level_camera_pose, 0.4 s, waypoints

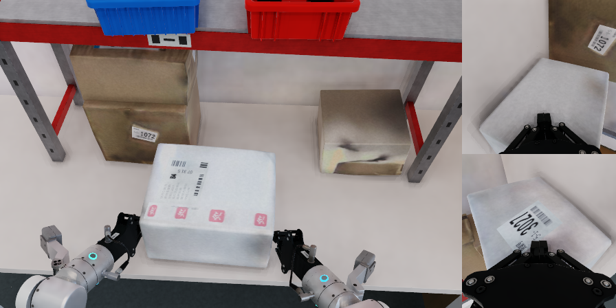R 89 775 395, -42 43 80, -6 87 -50, 0. L -179 781 430, 36 49 79, 6 -86 50, 0. Camera 868, 0 79 61, 100 0 0
R522694349458543580494587450000 L455695358536549579506414550000

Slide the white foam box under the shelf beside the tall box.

R541694358467546583496587450000 L479695364539548579504414550000
